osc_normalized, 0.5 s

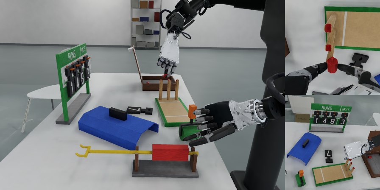R 417 -65 128, 24 -5 -97, -21 97 -10, 14, tips -1 108 196, -2 157 203, -11 117 143, -31 122 144, -48 130 145. L 355 354 83, 79 32 -52, 9 -90 -42, 69, tips 25 85 198, 27 179 208, 31 119 145, 49 121 142, 66 128 140. Camera 427 808 370, 10 -93 -36, -99 -11 1

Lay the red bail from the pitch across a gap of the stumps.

[-0.001, -0.065, -0.042, 0.002, 0.005, -0.004, 0.89, 0.000, 0.000, 0.000, 0.000, 0.000, 0.000, 0.000, 0.000, 0.000, 0.000, 0.000, 0.000, 0.000, 0.000, 0.000, 0.000, 0.000, 0.000, 0.000, 0.000, 0.000, -0.51, 0.000, 0.000, 0.000, 0.000, 0.000, 0.000, 0.000, 0.000, 0.000, 0.000, 0.000, 0.000, 0.000, 0.000, 0.000]
